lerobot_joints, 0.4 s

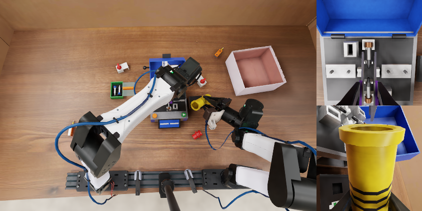R joints -10 86 14 41 -53 -81, 303 -167 94, 65 70 -30, 58 -20 79, 34. L joints -45 112 94 -59 -13 -44, 328 -20 128, 30 1 -95, 3 -100 0, 19. Camera 63 31 787, 31 -1 -95, -1 -100 0
{"right_j1.pos": -9.7, "right_j2.pos": 85.7, "right_j3.pos": 13.9, "right_j4.pos": 41.2, "right_j5.pos": -53.2, "right_j6.pos": -81.4, "right_grip.pos": 36, "left_j1.pos": -45.1, "left_j2.pos": 112.5, "left_j3.pos": 93.9, "left_j4.pos": -59.2, "left_j5.pos": -13.0, "left_j6.pos": -44.3, "left_grip.pos": 20}

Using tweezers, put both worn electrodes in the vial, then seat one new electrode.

{"right_j1.pos": -9.7, "right_j2.pos": 85.7, "right_j3.pos": 13.9, "right_j4.pos": 41.2, "right_j5.pos": -53.2, "right_j6.pos": -81.4, "right_grip.pos": 23, "left_j1.pos": -45.1, "left_j2.pos": 112.5, "left_j3.pos": 92.0, "left_j4.pos": -57.6, "left_j5.pos": -12.7, "left_j6.pos": -44.4, "left_grip.pos": 19}
